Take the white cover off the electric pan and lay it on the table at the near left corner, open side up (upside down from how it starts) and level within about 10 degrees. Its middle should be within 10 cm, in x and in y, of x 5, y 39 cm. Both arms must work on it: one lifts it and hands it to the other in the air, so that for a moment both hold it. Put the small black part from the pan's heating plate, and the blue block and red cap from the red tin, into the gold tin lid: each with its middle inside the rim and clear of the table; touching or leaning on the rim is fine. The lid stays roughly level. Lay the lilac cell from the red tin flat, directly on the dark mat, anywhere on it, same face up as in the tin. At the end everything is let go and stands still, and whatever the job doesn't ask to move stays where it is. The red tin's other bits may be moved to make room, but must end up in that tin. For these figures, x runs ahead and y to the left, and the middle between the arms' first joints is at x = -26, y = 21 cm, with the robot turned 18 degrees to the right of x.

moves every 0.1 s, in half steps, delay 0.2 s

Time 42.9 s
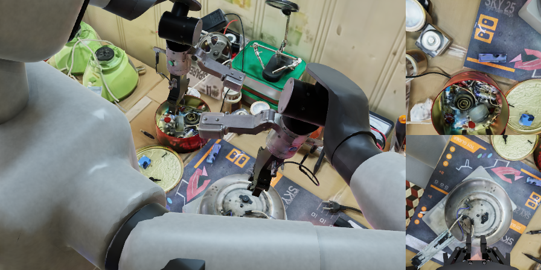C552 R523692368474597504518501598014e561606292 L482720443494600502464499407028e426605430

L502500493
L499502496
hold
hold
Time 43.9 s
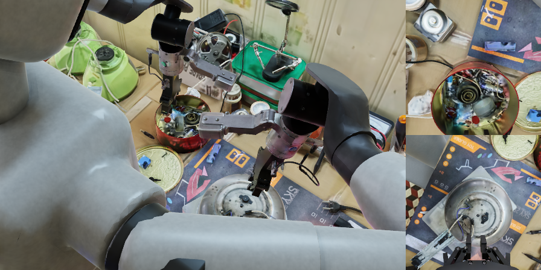C552 R523692368474597504518501598014e561606292 L479727446494600502466500406024e423610431

L487550503e495546494
L489540498
L491532502
L498516501500498500477
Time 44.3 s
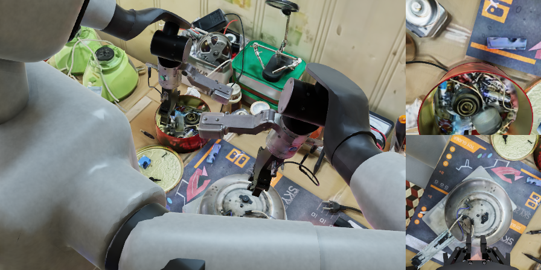C552 R523692368474597504518501598014e561606292 L477737446493600502466499406024e424618429

L503506500500500500477
L502502499500500500487
L502500499500500500486
L502500499500500500486
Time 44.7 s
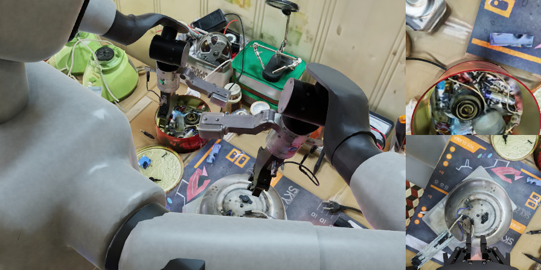C552 R523692368474597504518501598014e561606292 L476740447493600502467499406015e424620429

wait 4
L508476497
L514452495
L516422501
L510408503
L498434454
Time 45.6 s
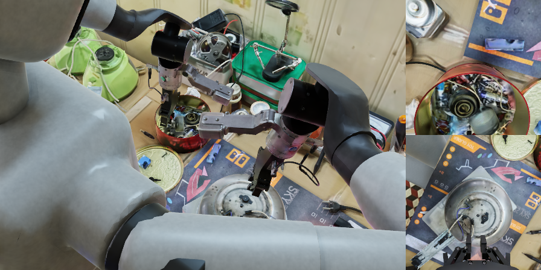C552 R523692368474597504518501598014e561606292 L477735445493600501467499406015e423617430

L486464403
L477492367
L476504363
L477538384e496538495
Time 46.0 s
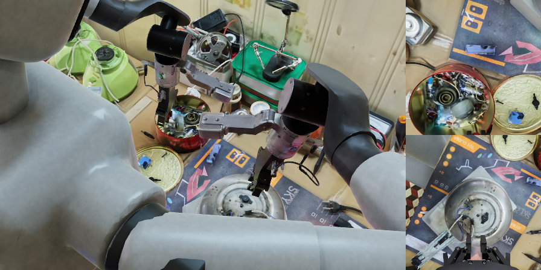C552 R523692368474597504518501598014e561606292 L476724433493600503467500405015e418611432

L482564411e519536488
L487578460
L492586483
L494566502
